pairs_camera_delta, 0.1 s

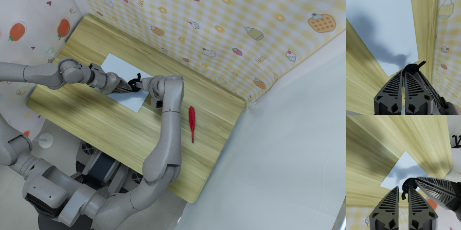R -148 -149 1258, -46 -15 88, -89 12 -44, 32. L -212 -123 1259, 51 14 85, 66 -69 -29, 6. Camera 1329, 0 -16 -99

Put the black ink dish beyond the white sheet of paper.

R: position x=+8 y=+3 z=-14 rotation rx=+0.0 ry=-0.1 rz=+0.3 grip=+5 | L: position x=+0 y=+0 z=+0 grip=-5
